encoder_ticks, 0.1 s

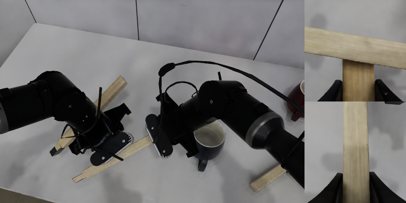R joints 39 105 -80 21 52 -109, 288 15 97, 4 45 -89, 67 65 36, 21. L joints -33 83 -57 -5 52 98, 247 118 92, 16 -23 -96, -73 62 -27, 28. Camera 30 -29 625, 54 14 -83, 25 -97 0
2494,3239,1134,2287,2637,803,21,1671,2990,1398,1991,2644,3160,28

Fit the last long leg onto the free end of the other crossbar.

2491,3357,1035,2345,2750,820,0,1781,3053,1391,1867,2731,3307,0
